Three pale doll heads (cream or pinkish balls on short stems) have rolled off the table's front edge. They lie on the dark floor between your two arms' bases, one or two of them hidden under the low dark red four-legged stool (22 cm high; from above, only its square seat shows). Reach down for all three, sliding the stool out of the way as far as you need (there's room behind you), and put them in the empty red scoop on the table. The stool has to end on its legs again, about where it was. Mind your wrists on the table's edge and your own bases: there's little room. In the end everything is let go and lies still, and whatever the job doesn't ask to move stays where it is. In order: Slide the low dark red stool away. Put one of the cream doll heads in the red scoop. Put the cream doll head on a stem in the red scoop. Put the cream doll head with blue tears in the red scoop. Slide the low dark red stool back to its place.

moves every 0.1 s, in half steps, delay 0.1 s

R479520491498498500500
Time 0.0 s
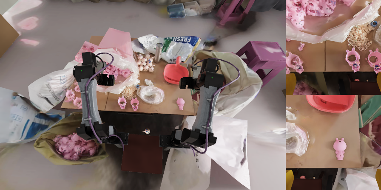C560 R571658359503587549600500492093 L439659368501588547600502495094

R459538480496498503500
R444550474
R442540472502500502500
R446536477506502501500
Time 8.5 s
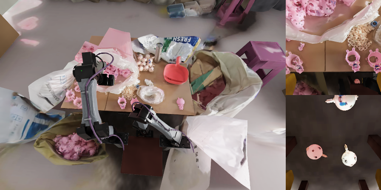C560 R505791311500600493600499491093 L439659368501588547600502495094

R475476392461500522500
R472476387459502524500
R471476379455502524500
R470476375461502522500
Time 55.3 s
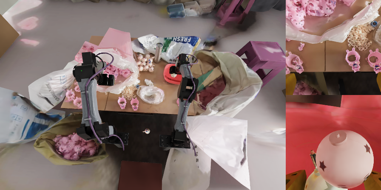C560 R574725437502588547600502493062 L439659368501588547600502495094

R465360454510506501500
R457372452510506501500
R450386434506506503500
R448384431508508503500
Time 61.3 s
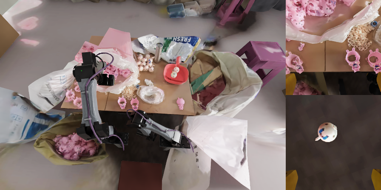C560 R515800319507596529587508452083 L439659368501588547600502495094

R467548551519510505500
R466536547519508505500
R469518539517506506500
R469512537515506506500
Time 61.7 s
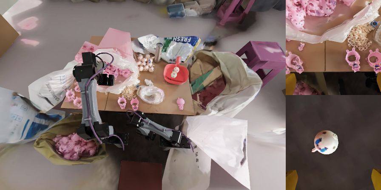C560 R516810323510594532586508449083 L439659368501588547600502495094

R469510535515506506500
R469510535515506506500
R472508532513506504500
R472504532513506504500
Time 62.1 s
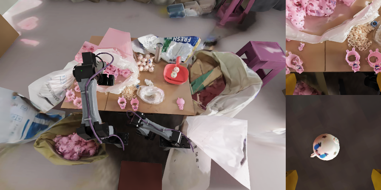C560 R516814324511593534585509449083 L439659368501588547600502495094

R472504532513506506500
R476504530513506504500
R478504527513506504500
R472498528513506504500
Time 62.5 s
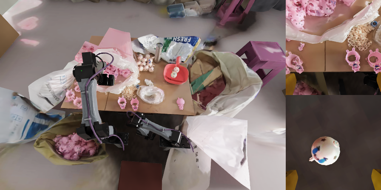C560 R516817325512593535585509448083 L439659368501588547600502495094

R469492527511506507500
R469488527511506507500
R473488524509506505500
R473488524509506505500
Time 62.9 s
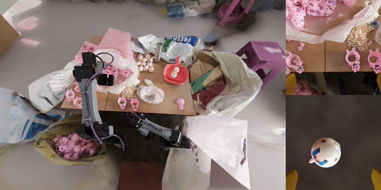C560 R516818325512593536585509448083 L439659368501588547600502495094

R473488524509506505500
R476488519509506505500
R484488514506504503500
R485488510
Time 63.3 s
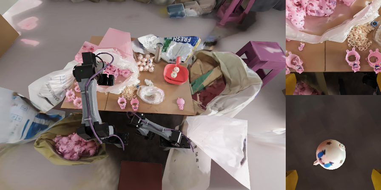C560 R514818327511592538584512447083 L439659368501588547600502495094

R483490508
R485492506
R490496503
hold
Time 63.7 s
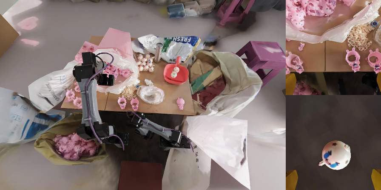C560 R513817328511591540583513447084 L439659368501588547600502495094

hold
hold
R503522504
R503544508
R509544505
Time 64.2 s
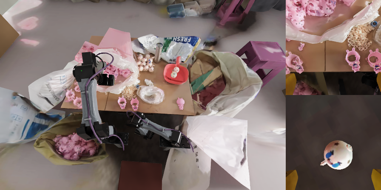C560 R511817329510591540583515446084 L439659368501588547600502495094

R526554496497498494500
R539552490495496491500
R535554491495496493500
R531546494495496493500
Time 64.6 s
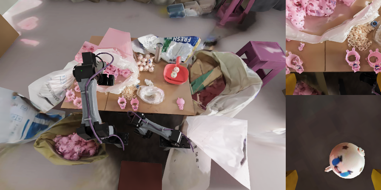C560 R510823332509591541582516445084 L439659368501588547600502495094

R527540492495496495500
R527538490495496495500
R531536488495496495500
R529536488495496495500
